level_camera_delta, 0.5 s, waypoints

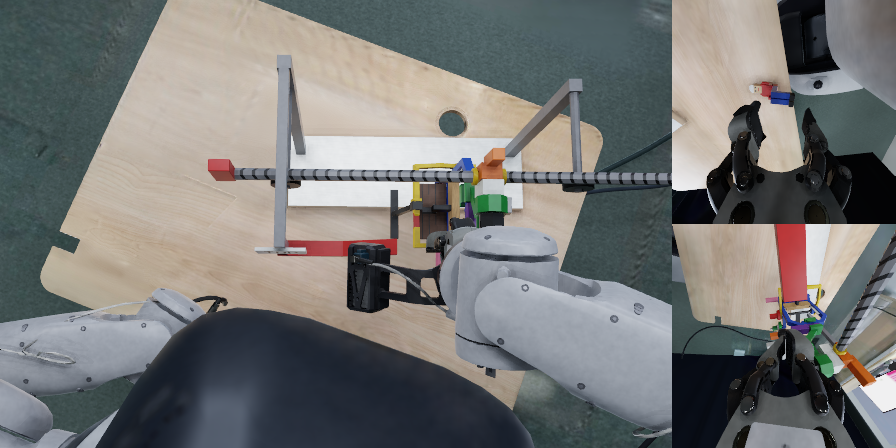R 131 756 88, -2 97 25, 1 -25 97, 0. L -152 996 -43, 20 97 -13, -52 0 -85, 54. Camera 1092, 0 99 16, 100 0 0

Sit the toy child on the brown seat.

R500503501500500499500 L500500500500500500501
